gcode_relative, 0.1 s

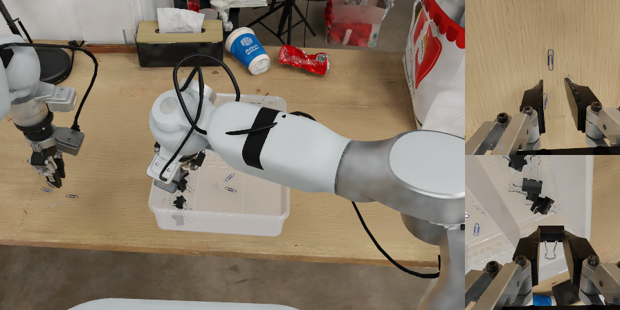R 653 106 102, 50 13 -86, 26 92 29, 24. L 627 355 57, 0 0 -100, -100 3 0, 20. Camera 8 -15 865, 66 1 -75, 4 -100 1

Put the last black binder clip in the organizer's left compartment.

T1 G91 G1 X4.1 Y-0.8 Z-8.6 A-0.4 B-0.1 C0.1 S0.0
T2 G91 G1 X0.0 Y0.0 Z0.0 A0.0 B0.0 C0.0 S19.4
